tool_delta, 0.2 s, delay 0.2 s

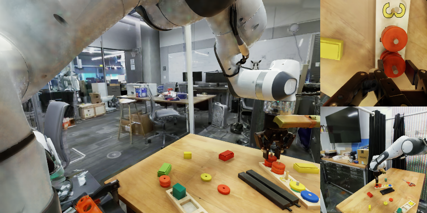R 408 312 550, -1 100 0, -100 -1 1, 35. Camera 366, -1 20 98, 100 3 0

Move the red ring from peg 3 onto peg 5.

R497496505501500500526
